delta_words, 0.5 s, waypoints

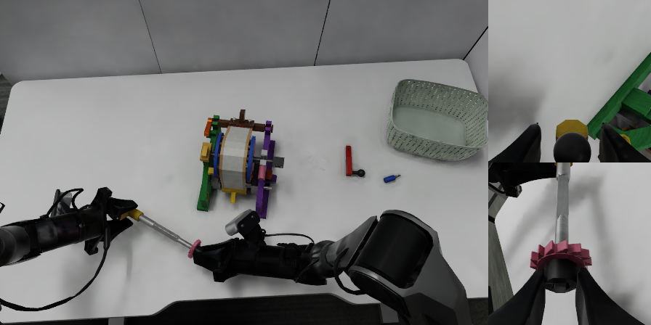R -96 803 182, -92 35 16, 37 71 60, 19. L -256 800 267, 58 68 45, 34 -70 63, 36. Camera 861, -2 90 43, 100 2 0

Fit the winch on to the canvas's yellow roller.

R right 0 tipaway 0 close 19 L right 7 down 4 away 4 cw 1 close 1
